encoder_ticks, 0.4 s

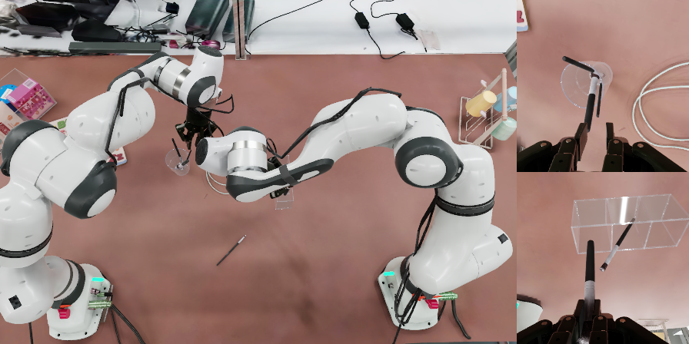R joints 21 38 53 -99 -40 76 -2, 280 -141 191, 6 -67 -74, 100 3 6, 14. L joints -64 31 27 -95 -12 99 -52, 433 170 175, -30 26 -92, 30 -89 -35, 26. Camera -167 -20 1220, 43 -2 -90, -3 -100 1
2286,2476,2656,916,1593,2912,2020,14,1322,2401,2353,964,1906,3176,1459,26

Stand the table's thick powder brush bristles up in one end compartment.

2291,2500,2634,862,1568,2978,2060,0,1326,2411,2350,943,1905,3203,1469,26
